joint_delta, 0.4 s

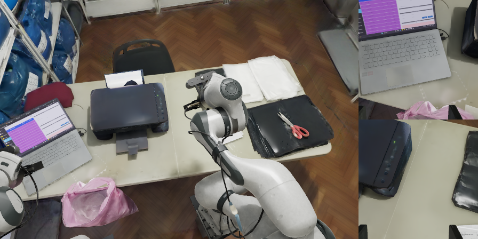R joints -1 -64 -9 -163 -6 128 -6, 351 -371 405, 48 1 -88, 1 -100 -1, 89. L joints 6 -64 1 -165 -6 130 10, 357 345 401, 50 -4 -87, -3 -100 3, 89. Camera -142 -60 1281, 45 -20 -87, -42 -91 0

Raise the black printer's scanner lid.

L382591414450398665412500
